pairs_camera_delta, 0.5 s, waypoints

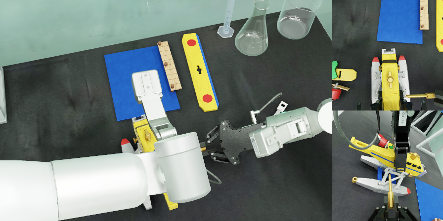R 76 77 828, -90 27 33, -29 -96 0, 10. L -23 88 790, -18 5 98, 94 -30 18, 30. Camera 821, 0 -53 -85

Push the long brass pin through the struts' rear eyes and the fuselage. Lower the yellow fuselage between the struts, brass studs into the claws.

R: position x=+0 y=+0 z=+0 rotation rx=+0.0 ry=-0.1 rz=+0.0 grip=-10 | L: position x=+3 y=+9 z=+4 rotation rx=-0.1 ry=+0.2 rz=+0.0 grip=-30
